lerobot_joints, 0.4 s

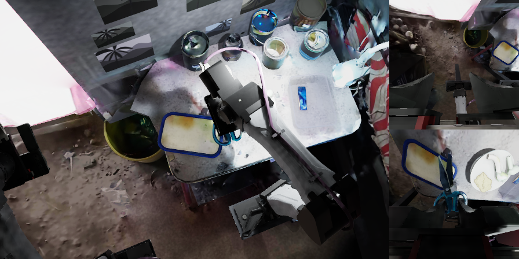R joints 13 78 66 -65 2 13, 232 -176 139, 24 1 -97, 0 -100 -1, 31. L joints 11 85 111 -87 5 11, 273 276 311, 49 0 -87, -1 -100 -1, 87. Camera 48 -14 1051, 22 -9 -97, -37 -93 0
{"right_j1.pos": 12.9, "right_j2.pos": 77.8, "right_j3.pos": 65.8, "right_j4.pos": -64.8, "right_j5.pos": 2.5, "right_j6.pos": 13.0, "right_grip.pos": 36, "left_j1.pos": 11.1, "left_j2.pos": 84.7, "left_j3.pos": 110.7, "left_j4.pos": -87.3, "left_j5.pos": 5.3, "left_j6.pos": 10.7, "left_grip.pos": 100}

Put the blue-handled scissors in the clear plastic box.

{"right_j1.pos": -0.4, "right_j2.pos": 70.6, "right_j3.pos": 59.2, "right_j4.pos": -64.6, "right_j5.pos": 1.7, "right_j6.pos": 4.7, "right_grip.pos": 0, "left_j1.pos": 11.1, "left_j2.pos": 84.7, "left_j3.pos": 110.6, "left_j4.pos": -87.3, "left_j5.pos": 5.3, "left_j6.pos": 10.7, "left_grip.pos": 100}
